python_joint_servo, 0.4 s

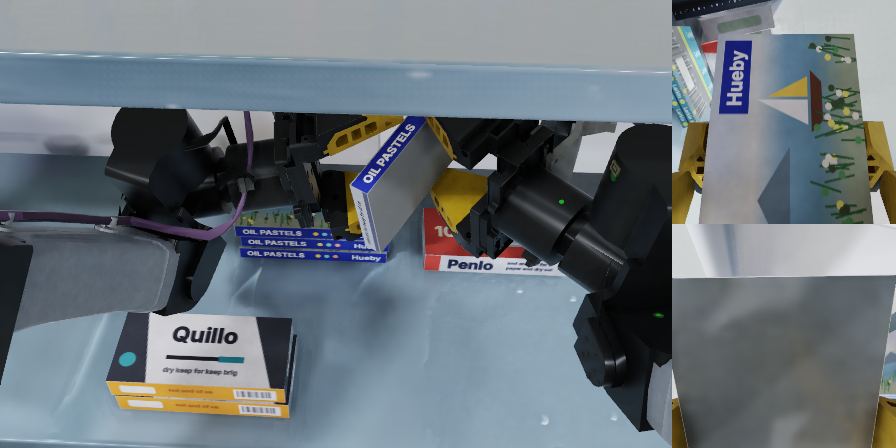R joints 11 62 38 26 -34 77, 332 -70 200, 71 71 3, 20 -16 -97, 84. L joints -18 95 50 69 65 -101, 323 -35 193, 8 -98 17, -20 15 97, 92. Camera -112 -11 558, 70 4 -72, 5 -100 0
right.servo_j([0.197, 1.086, 0.669, 0.457, -0.590, 1.339])
right.gripper.move(0.084)
left.servo_j([-0.318, 1.658, 0.871, 1.202, 1.136, -1.759])
left.gripper.move(0.092)

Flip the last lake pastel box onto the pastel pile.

right.gripper.move(0.044)
left.servo_j([-0.347, 1.646, 0.868, 1.169, 1.131, -1.726])
left.gripper.move(0.093)
